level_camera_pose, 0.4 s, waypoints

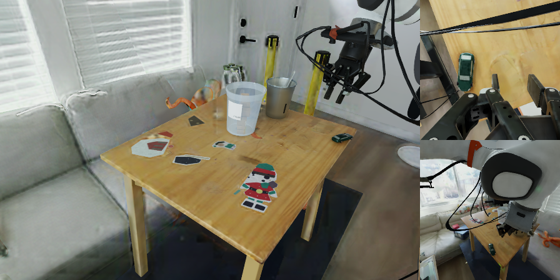R 378 315 769, -32 92 -22, -51 3 86, 41. Camera 420, 0 52 85, 100 0 0
R594579442468592478449503586041

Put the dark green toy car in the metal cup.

R613590429432567469458500591040
